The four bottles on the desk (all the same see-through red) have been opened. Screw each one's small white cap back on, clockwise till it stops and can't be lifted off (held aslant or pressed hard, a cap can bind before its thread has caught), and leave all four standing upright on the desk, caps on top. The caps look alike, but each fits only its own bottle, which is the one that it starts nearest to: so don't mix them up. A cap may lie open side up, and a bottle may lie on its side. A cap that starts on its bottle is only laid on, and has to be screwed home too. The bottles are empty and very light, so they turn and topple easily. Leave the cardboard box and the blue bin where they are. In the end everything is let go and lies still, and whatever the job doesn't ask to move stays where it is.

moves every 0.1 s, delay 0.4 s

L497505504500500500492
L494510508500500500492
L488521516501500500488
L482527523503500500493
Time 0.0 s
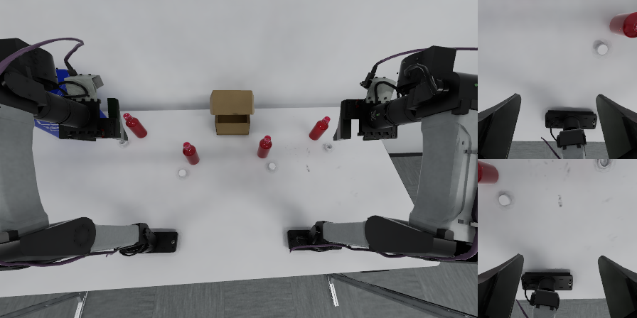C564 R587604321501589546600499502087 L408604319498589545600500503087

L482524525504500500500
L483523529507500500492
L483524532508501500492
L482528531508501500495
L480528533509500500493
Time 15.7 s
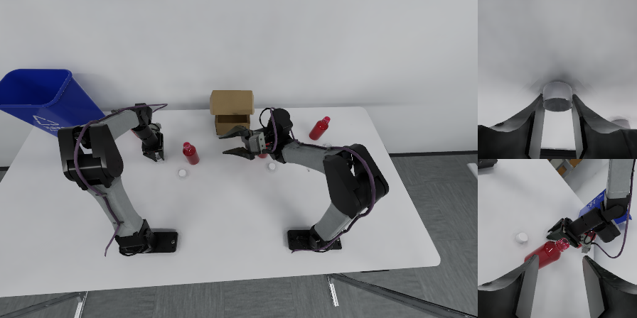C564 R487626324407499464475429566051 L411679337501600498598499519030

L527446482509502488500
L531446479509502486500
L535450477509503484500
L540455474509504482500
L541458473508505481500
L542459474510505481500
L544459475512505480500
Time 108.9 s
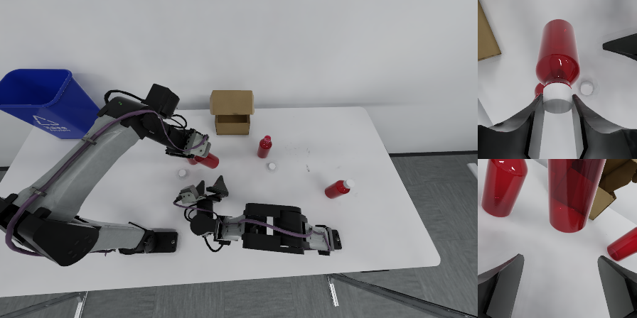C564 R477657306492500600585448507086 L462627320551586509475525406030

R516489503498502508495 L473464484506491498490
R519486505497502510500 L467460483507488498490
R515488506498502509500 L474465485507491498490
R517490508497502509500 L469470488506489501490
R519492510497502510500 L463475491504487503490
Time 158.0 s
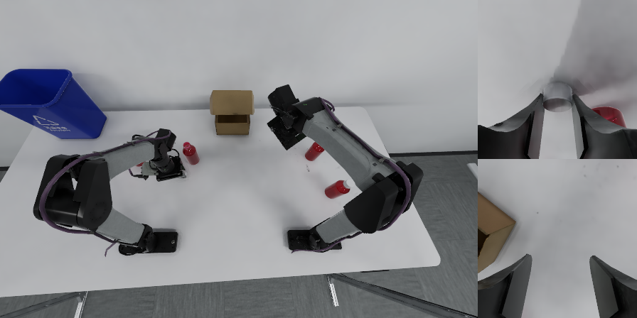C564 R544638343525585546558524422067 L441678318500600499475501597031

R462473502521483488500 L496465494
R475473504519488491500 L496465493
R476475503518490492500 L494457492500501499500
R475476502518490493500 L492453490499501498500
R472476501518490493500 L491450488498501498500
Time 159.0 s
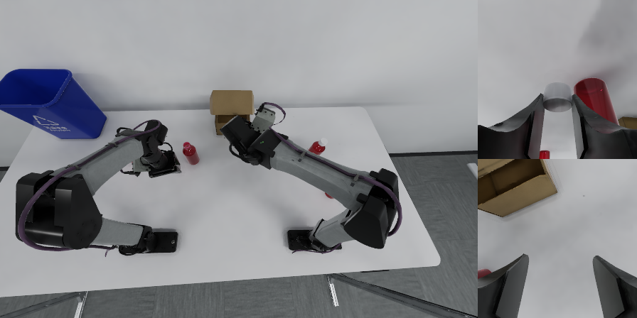C564 R513636336515560579594517469076 L439664319501600505473496596031

R461490492517491492500 L502444489500504492500
R460490491518492494500 L503447488500504492500
R460490491518493495500 L504451486500504492500
R459491490518494496500 L504452486500504492500
R470489495515497498500 L504462486500504493500
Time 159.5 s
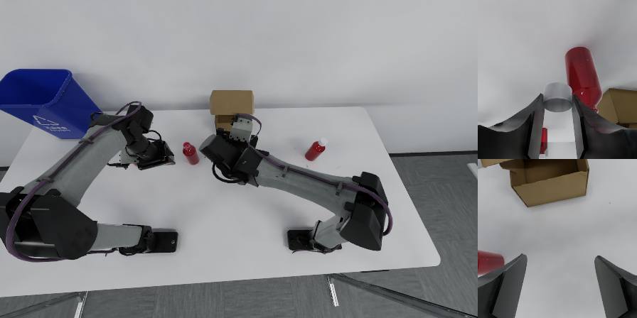C564 R499634332507548588598511486079 L438648321506600508473494596031

R471490494514498499500 L503469485500504494500
R470492493514498499500 L503475484499504495500
R463496489515497499500 L503473486500503496500
R470494490513498500500 L503475488501503497500
R470495492513499501500 L502480488501503497500
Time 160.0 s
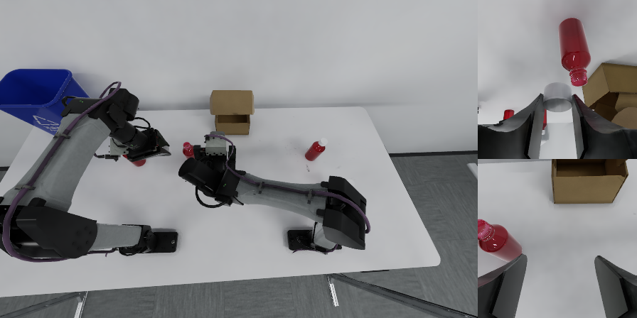C564 R482637324496533594600502503079 L438632322515598512473493596031

R470495494513500503500 L502485487500503498500
R467500493513499503500 L501486488500502498500
R464505493513499503500 L501486489
R463505495514500506500 L501486489
R469497499512501508500 L501487491
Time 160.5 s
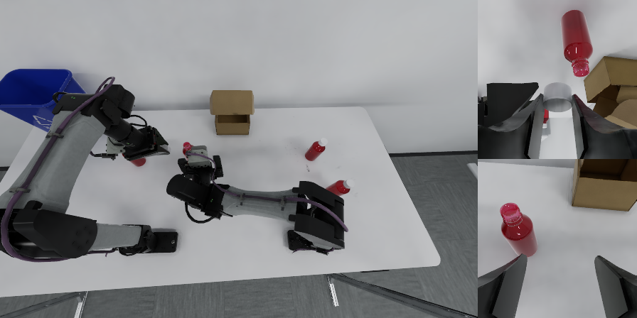C564 R471642320491522597599495510079 L438628322517598511474493596031

R473498504512502510500 L501491493
R476497507512502511500 L501496496
R479495508511503512500
R486498509509503510500
R491494510508503511500 L500501502
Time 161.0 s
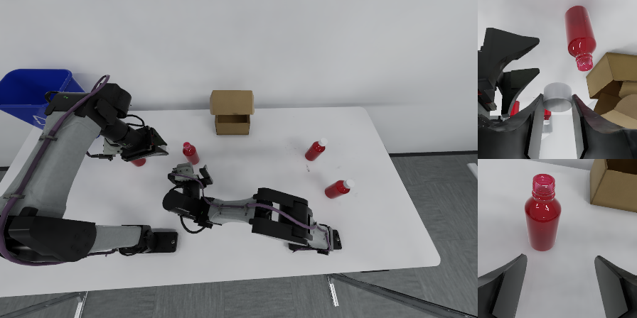C564 R460655317487512598598488514079 L439625319518598512475493597031

R492490510508503511500 L500501502
R493491509507502511500 L500501502
R495492509506503509500 L500501502
R497490509505503509500 L500501502
R498489509504503508500 L500501502
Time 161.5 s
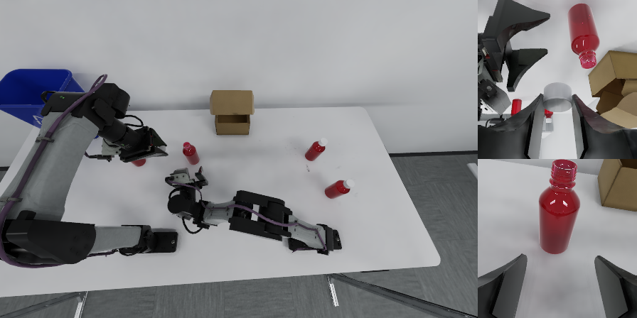C564 R454662319487503599599489513079 L439625318519598511476494597031

R499490509504502508500 L500501502
R499493509504502507500 L500501502
R498495509504502507500 L500501502
R498494508503502507500 L500501502
R497490506503501507500 L500501502
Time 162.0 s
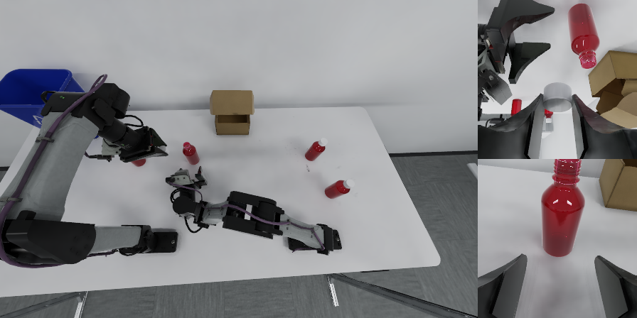C564 R453664320488498599599492512079 L439625318519598511476494597031

R497487505503501507500 L499501502
R497487505502501507500 L500501502
R497489504502501506500 L500501502
R497490504502501505500 L500501502
R498491504502501505500 L500501502
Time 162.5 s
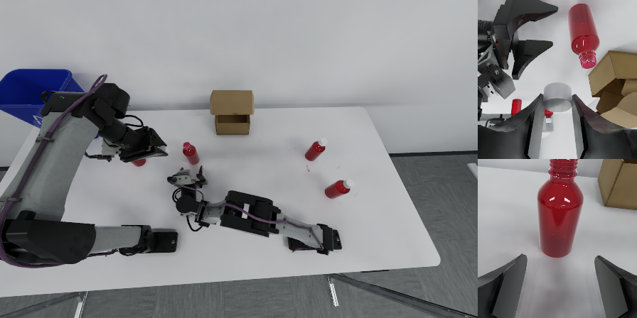C564 R453666322489496599599493511079 L439625318519598511476494597031

R500495503501501503500 L499501502
R501498501
hold
hold
hold
